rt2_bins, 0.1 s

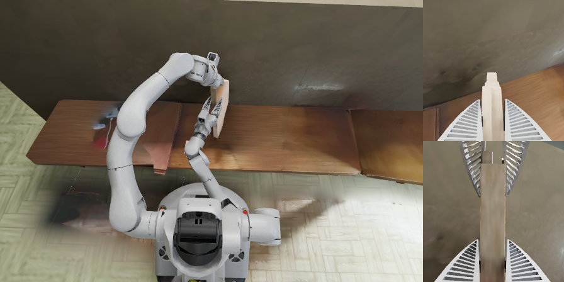R 677 -54 358, 94 -33 4, -34 -94 8, 44. L 697 -54 461, 53 -25 -81, -34 -94 6, 39. Camera -99 -22 1349, 46 -1 -89, 2 -100 2

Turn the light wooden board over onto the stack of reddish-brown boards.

0 128 128 128 128 128 128 255 128 128 128 128 128 128 101
